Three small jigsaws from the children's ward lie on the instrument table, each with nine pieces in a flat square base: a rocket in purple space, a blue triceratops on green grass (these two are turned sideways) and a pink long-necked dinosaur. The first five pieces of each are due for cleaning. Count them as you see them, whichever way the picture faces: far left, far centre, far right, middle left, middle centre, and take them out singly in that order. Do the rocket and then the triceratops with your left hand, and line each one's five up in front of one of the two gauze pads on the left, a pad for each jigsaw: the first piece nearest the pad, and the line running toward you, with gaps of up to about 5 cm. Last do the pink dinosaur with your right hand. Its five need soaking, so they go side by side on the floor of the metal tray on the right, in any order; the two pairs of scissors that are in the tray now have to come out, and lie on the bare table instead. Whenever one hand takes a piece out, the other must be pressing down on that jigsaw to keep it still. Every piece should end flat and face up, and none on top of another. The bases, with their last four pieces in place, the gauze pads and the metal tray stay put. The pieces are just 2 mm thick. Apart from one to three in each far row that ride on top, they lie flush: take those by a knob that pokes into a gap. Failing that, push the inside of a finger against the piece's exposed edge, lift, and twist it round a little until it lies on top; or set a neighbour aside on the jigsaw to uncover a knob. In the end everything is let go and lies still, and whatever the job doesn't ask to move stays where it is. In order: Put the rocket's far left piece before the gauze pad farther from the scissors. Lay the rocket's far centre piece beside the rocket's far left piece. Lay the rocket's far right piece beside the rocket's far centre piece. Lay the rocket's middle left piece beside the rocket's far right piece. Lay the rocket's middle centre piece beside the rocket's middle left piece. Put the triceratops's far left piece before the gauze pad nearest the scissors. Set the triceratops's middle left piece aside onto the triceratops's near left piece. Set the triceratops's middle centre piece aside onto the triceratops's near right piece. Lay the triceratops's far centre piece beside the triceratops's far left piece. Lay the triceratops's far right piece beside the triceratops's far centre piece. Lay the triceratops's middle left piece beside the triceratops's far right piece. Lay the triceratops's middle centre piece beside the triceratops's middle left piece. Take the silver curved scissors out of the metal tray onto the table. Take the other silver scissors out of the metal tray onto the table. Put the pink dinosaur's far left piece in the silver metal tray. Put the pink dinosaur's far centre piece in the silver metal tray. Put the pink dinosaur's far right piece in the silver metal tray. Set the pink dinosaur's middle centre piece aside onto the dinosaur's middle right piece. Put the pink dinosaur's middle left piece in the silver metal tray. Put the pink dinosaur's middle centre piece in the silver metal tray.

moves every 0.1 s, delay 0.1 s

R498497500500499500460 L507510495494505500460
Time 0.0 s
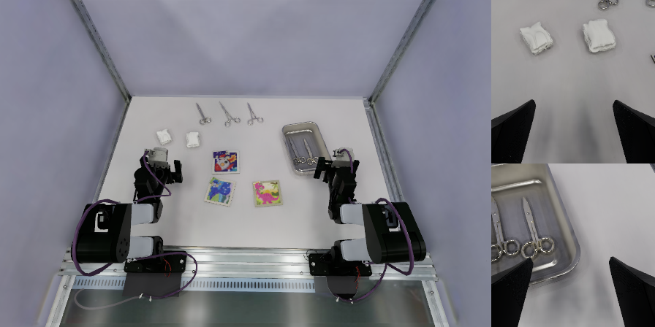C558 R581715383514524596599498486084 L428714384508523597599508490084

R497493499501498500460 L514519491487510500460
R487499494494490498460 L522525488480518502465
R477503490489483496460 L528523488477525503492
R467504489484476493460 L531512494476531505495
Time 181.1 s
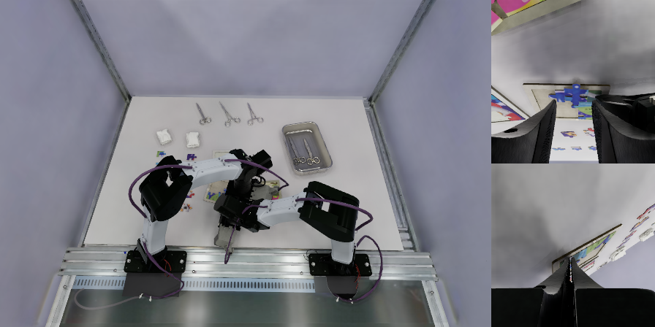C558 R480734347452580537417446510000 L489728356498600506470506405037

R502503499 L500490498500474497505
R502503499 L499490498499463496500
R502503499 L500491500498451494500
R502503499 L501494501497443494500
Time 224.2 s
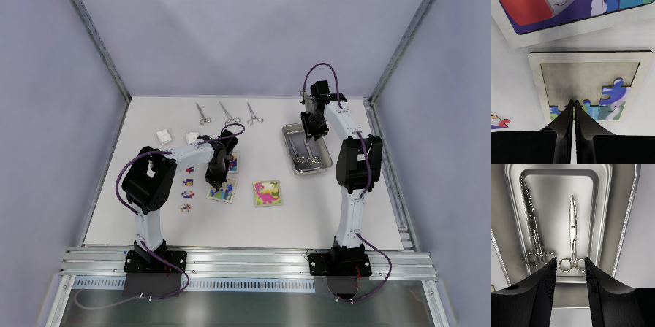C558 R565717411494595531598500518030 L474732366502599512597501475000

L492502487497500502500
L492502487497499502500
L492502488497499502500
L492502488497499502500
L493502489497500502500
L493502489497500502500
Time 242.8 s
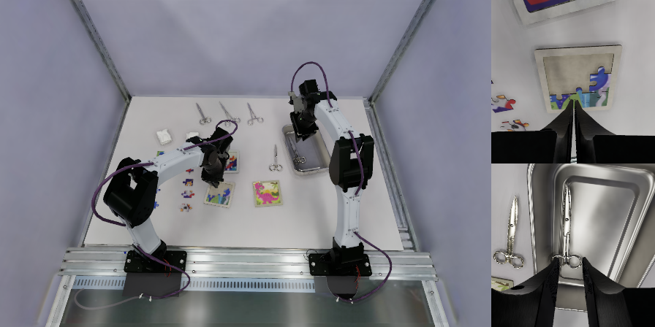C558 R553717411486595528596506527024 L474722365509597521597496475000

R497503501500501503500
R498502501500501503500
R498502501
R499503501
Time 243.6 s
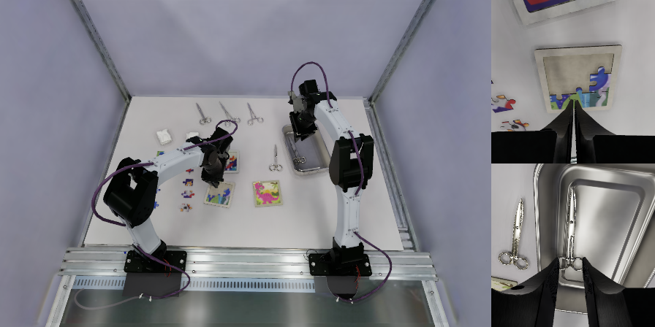C558 R552717412483595528596509527024 L474722365509597521597496475000

hold
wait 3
R500500500500503500500
R500500501500506500500
R501504501499506500500
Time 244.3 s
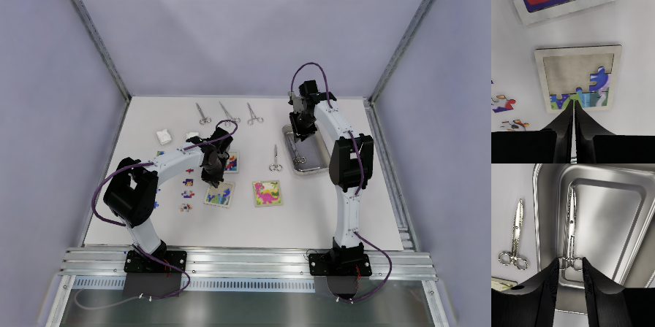C558 R552718411483595528596509525024 L474722365509597521597496475000

R502507501498506499500
R503514499497504498500
R503520498495502498500
R503525498494501497500
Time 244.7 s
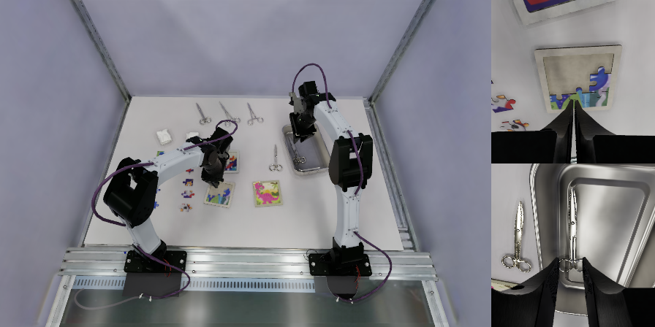C558 R552720411484595526597511522024 L474722365509597521597496475000

R504527497494500497500
R503525497494500497500
R504521497495500497500
R504518498496500497500
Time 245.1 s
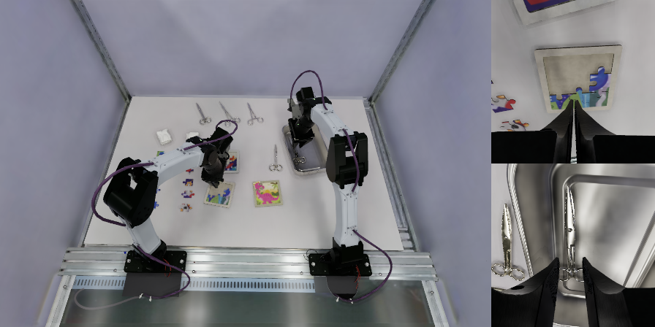C558 R552728410485597519597511521024 L474722365509597521597496475000

R504516498496500497500
R504512498497500497500
R504509499498500498500
R503504500
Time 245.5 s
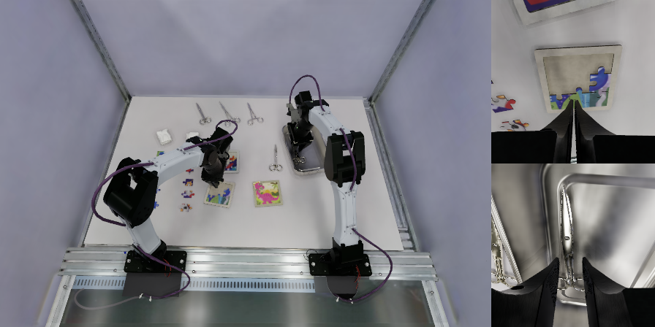C558 R552732409485598516597511520024 L474722365509597521597496475000

R503502501
R503502500
R503502500
R503502500
R503502500
R502502500
R502502500
R501502500
R502502500
R502502500
R502502500
R501502500
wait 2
R502501500
R502501500500500499482
R502502500500500499482
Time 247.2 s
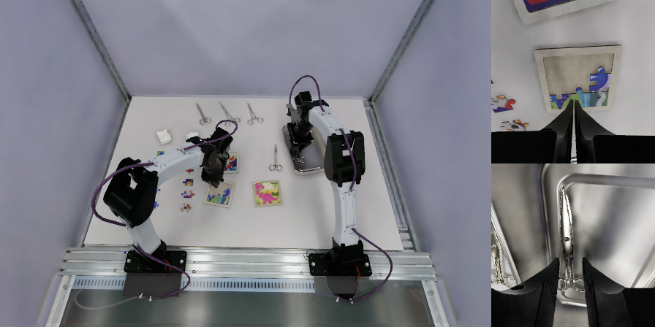C558 R552733409486598516597511520021 L474722365509597521597496475000

R500501500500500500487
R498501499499500501495
R497501499499500501495
R498501499499500501495
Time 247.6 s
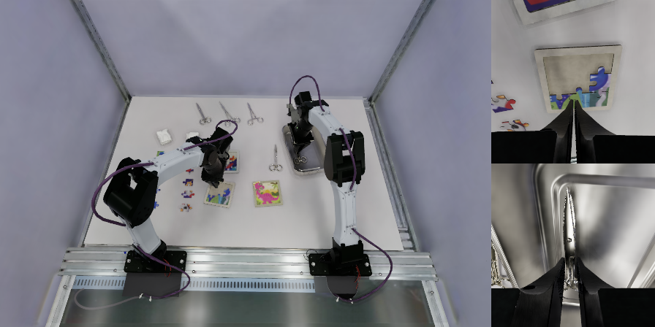C558 R553733409488598516598509520011 L474722365509597521597496475000

R497493500501500502490
R497485502503500503490
R496479503505500503490
R496473504506500504490
R496466505508500504490
R496460506509500504490
R495454506511500504490
R495448507512500504490
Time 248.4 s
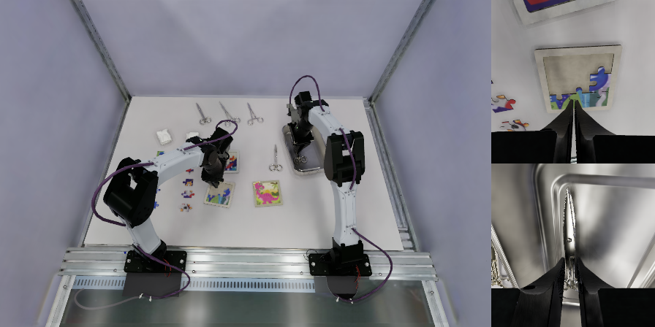C558 R553732409488598516598509520011 L474722365509597521597496475000

R496443507513500504490
R496443507513500504490
R496451505511500504490
R496459503509500504490
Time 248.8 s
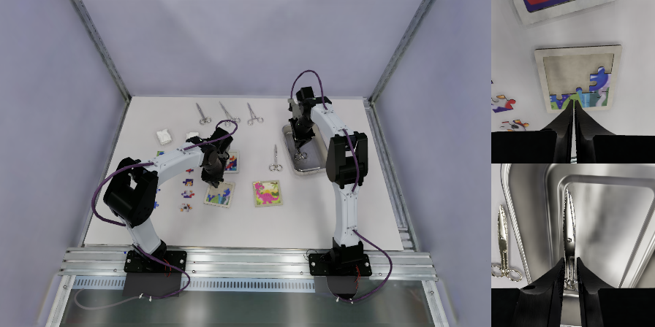C558 R553725411487597522597509521011 L474722365509597521597496475000

R496464503508500504490
R497467502508500503490
R496467502508499503490
R496467502508499503490
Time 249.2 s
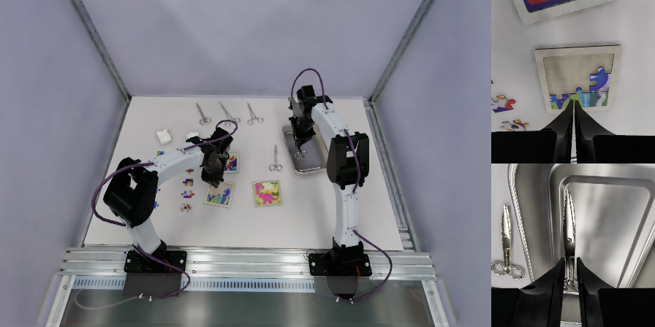C558 R553724411486596523597509521011 L474722365509597521597496475000

R497469503507500503490
R497476502505500503490
R497488501503500502490
R497498500
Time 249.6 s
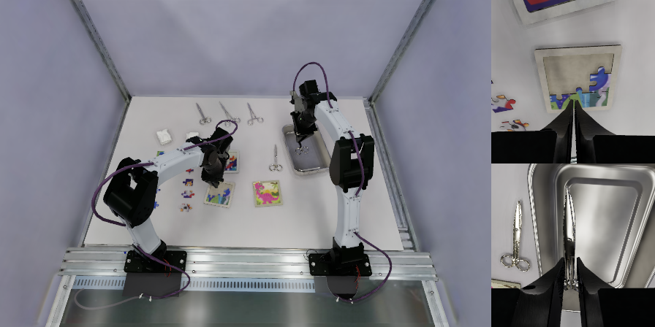C558 R552716412485594529597509521011 L474722365509597521597496475000

R498502499
R499503500
R500503500
R500503500
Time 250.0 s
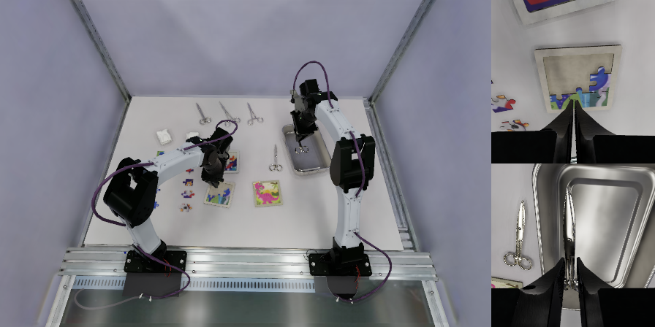C558 R552716412484594530597510522011 L474722365509597521597496475000

R500503500
R500502500
hold
hold
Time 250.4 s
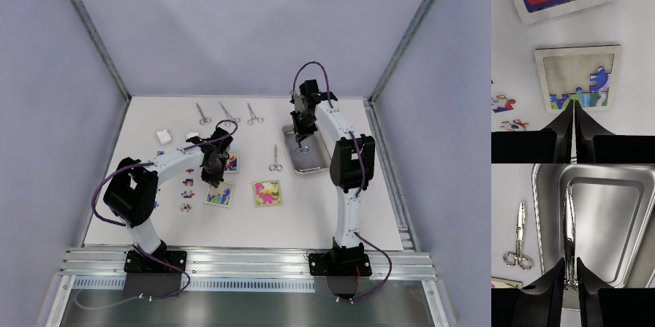C558 R552716411484594529597510522011 L474722365509597521597496475000

hold
R500494501501500501490
R500487501503500501490
R499473501506500501490
R499460502509501502490
R484453499511511504490
R470453495511521506490
R450466488506524507490
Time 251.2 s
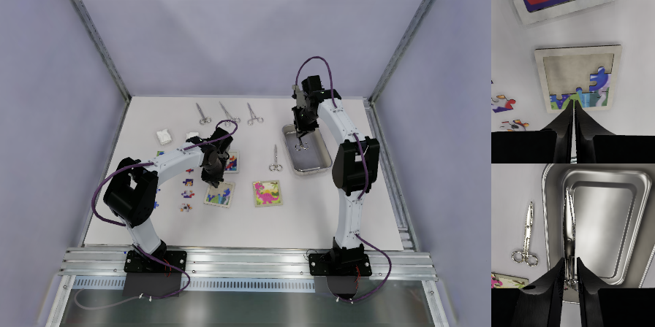C558 R550706412483591538598511515011 L474722365509597521597496475000

R433481481501523507490
R426501479496519507490
R428513479493517505490
R441532485490512501490
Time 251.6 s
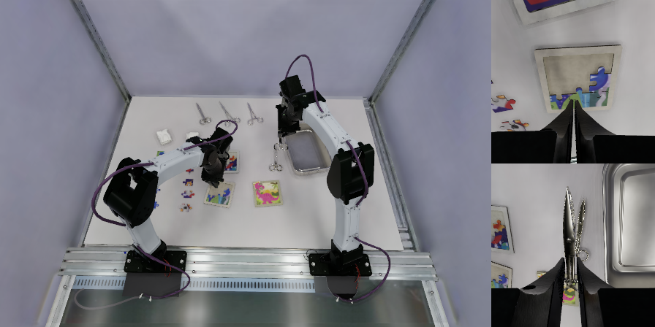C558 R529701405481589541598519503011 L474722365509597521597496475000

R451552491487508497490
R470565495485504493490
R486569495485502490490
R498556495488500490490
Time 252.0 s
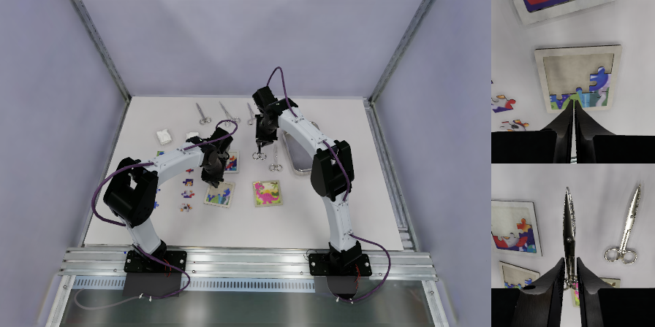C558 R512717401483594529598519496011 L474722365509597521597496475000

R502542497492500491490
R503529498495500493490
R503524498496499494490
R502521498496499494490
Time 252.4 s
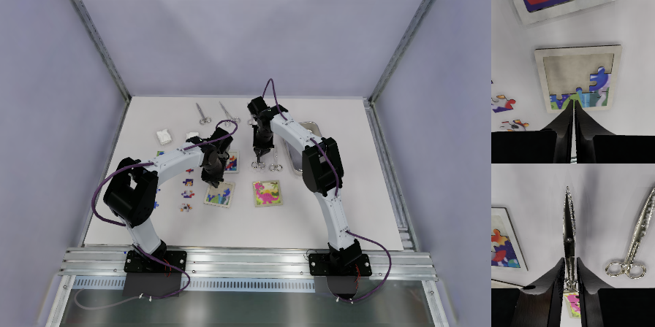C558 R513727400487597522599514495011 L474722365509597521597496475000

R503521498496499494490
R502520498497499494490
R503518497497499494490
R503513498498499495490
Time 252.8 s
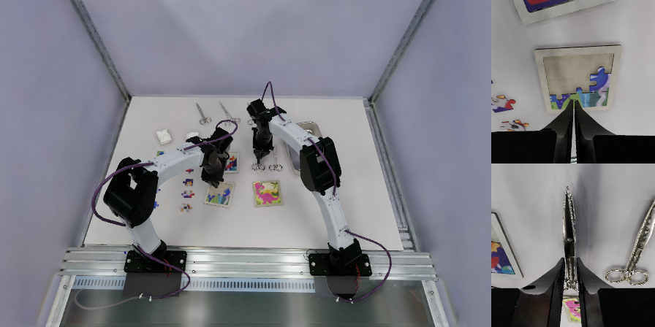C558 R513730400488597520599513495011 L474722365509597521597496475000

R503512498498499495490
R503512498498499495490
R503512498498499495490
R503512498498499495490
R503512498498499495490
R502510498498499496490
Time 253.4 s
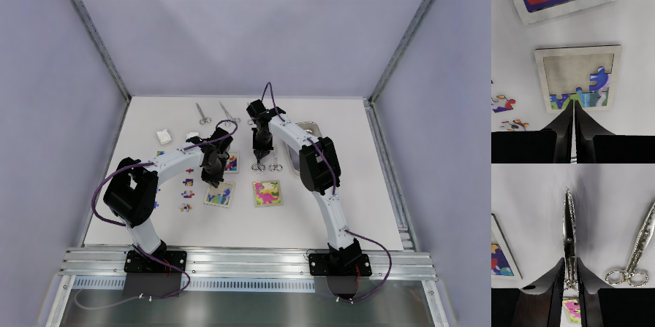C558 R513731400489597520599512495011 L474722365509597521597496475000

R502505498499499497490
R501499499
R501498499
R501498500
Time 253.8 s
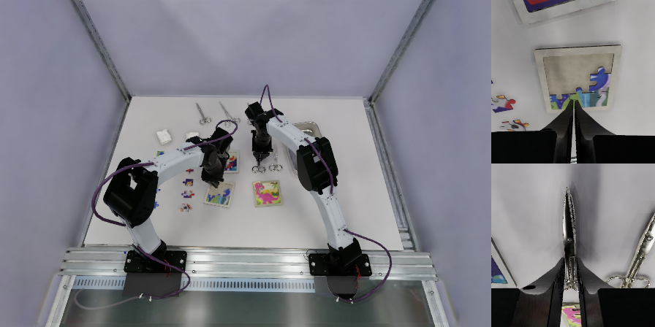C558 R513734399492598518599509495011 L474722365509597521597496475000

R500498500
R500498500
R500498501
R500498500
R500498500
R500498500
R500498500
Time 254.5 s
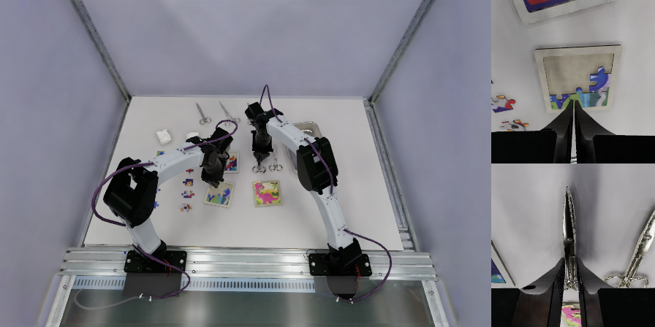C558 R514734399493598518600508495011 L474722365509597521597496475000

R500498500
R500498500
R500498500
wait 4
R500498500500500500514 L498498498500505503500
R500498500500500500513 L497495496500510505500
R500492501501500501512 L500495494499519510500
R499486503503500502500 L503495495500527514500
R498480503504500503500 L513494500502537518500
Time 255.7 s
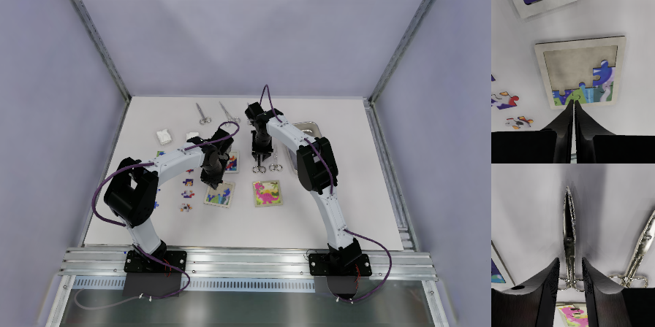C558 R514733399493598518600508495023 L473723363506598519594500467000

R498475504505500503500 L519493503504543521500
R498474504505500503500 L527492506508548522500
R498477503504500503500 L532491508511551523500
R498482497501514504500 L537490508515552522500
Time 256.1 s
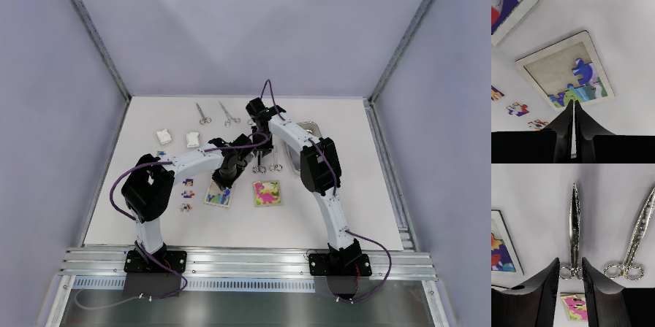C558 R513727401490597523599511496023 L482723361498598520572516433000

R498485492498528505500 L541489508518552520500
R498489483494541506500 L547487509523552516500
R497492476492548506500 L555486511526552512500
R497497469489554507523 L561484511530552507500
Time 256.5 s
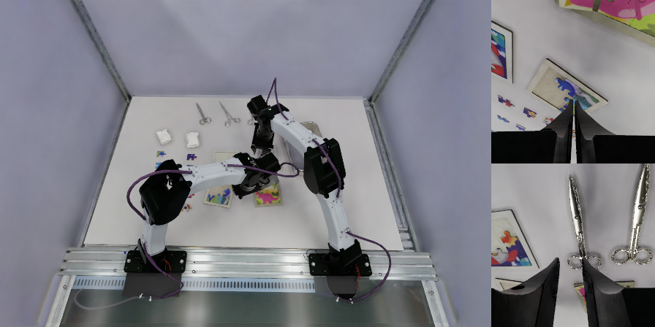C558 R513722399490596524595516475023 L495722358496593535525535410000

R496499465488559508523 L563485508531552505500
R496500462487560510517 L558487501532550503500
R496500462487560511500 L557482497532549499500
R497502463488554510500 L550478495529545495500
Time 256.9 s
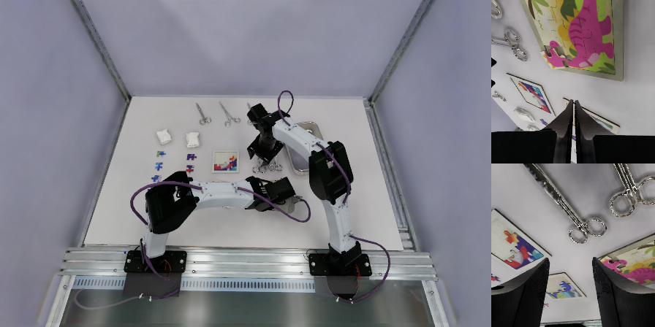C558 R512721387494598517571516431046 L510724354513584553476554419000

R496504466489547510500 L546472493527541491500
R497510470491536506500 L534475494521533490500
R499515471491527504500 L524482494516526492500
R501520478492514500500 L509495496509515496500
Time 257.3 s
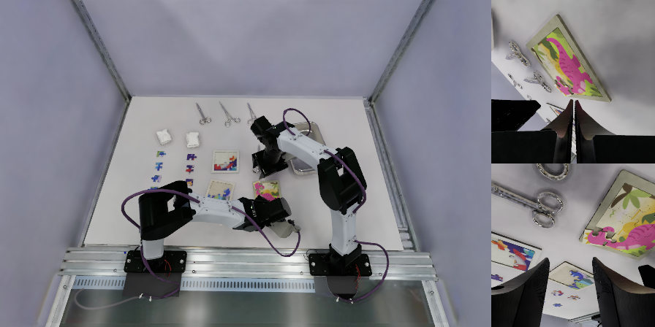C558 R514722376494599510537511408046 L517726349534575557448566445000

R503523482492505497500 L499504495503507500500
R501517490494501497500 L500500497502503499500
R501514494496501498500 L503495498501501497500
R500513494496501498500 L506493500502501496500
